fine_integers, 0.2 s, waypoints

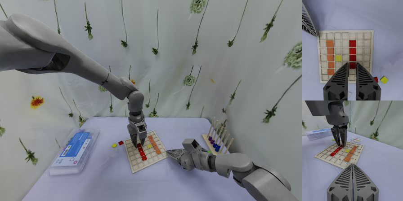R 273 -69 21, 57 60 -57, 73 -69 0, 0. L 332 103 21, 1 1 -100, -41 91 0, 30. Base. Camera -120 25 590, 87 0 -50, 0 -100 -1
27259,-6923,2066,-22902,-9907,-12098,0,33150,10283,2114,-6586,30638,60,3037,0,0,0

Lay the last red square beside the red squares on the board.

27331,-7120,1874,-23005,-9850,-12011,0,32958,10299,2817,-6333,30750,86,3134,-16,14,1
